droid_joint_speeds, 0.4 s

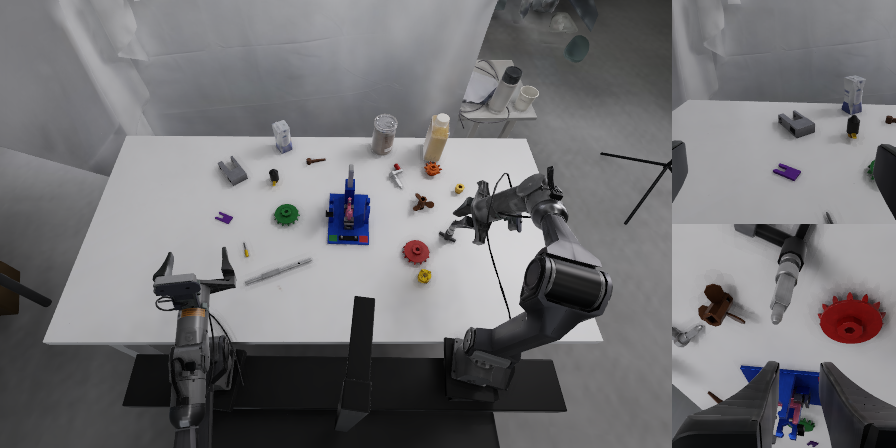R joints -3 90 -59 32 62 66, 318 -296 147, 27 41 -87, -96 22 -20, 24. L joints 7 1 -1 5 8 -3, 186 322 208, 99 13 -7, 13 -99 -7, 105. Camera -173 38 927, 52 -2 -85, -1 -100 2

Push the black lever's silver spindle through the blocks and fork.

[-0.23, 0.02, 0.13, 0.19, -0.06, 0.06, 0.76, 0.00, 0.00, 0.00, 0.00, 0.00, 0.00, 0.00]
